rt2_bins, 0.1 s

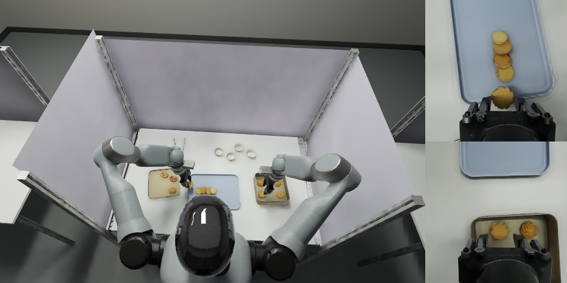R 434 -287 77, -1 12 -99, 100 2 -1, 48. L 446 140 63, -4 -21 -98, -99 11 2, 43. Camera -142 -19 1387, 56 3 -83, 6 -100 1

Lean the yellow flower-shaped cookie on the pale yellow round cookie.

0 128 122 127 127 127 127 133 127 122 129 128 128 127 156
